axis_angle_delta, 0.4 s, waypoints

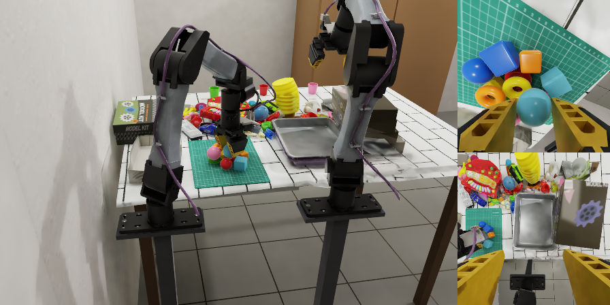R 275 -270 305, 45 1 -89, 1 -100 -1, 80. L 254 24 56, -1 1 -100, -89 -46 1, 44. Camera -756 165 603, 87 -12 -48, -13 -99 0

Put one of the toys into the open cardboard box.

right position: 0.0 8.9 -4.6; rotation: 0.27 0.96 0.12 12.2; gripper: 6.5
left position: -0.4 3.4 6.3; rotation: -0.56 -0.75 0.35 9.6; gripper: 0.0
